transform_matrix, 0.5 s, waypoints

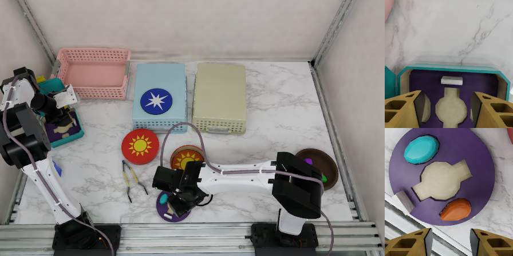R 88 6 57, 2 10 -99, 63 -77 -7, 36. L 419 432 69, 23 -31 -92, -89 -44 -8, 42. Camera -170 -2 969, 51 -2 -86, -1 -100 1
right matrix: 0.773 0.635 0.016 0.088 0.630 -0.770 0.102 0.006 0.077 -0.068 -0.995 0.057; gripper: 0.036
left matrix: 0.382 -0.894 0.234 0.419 -0.844 -0.440 -0.305 0.432 0.376 -0.081 -0.923 0.069; gripper: 0.042

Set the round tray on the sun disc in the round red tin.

right matrix: 0.167 0.979 -0.120 0.078 0.978 -0.149 0.147 0.028 0.126 -0.142 -0.982 0.059
left matrix: 0.375 -0.894 0.244 0.419 -0.847 -0.437 -0.301 0.432 0.376 -0.094 -0.922 0.069
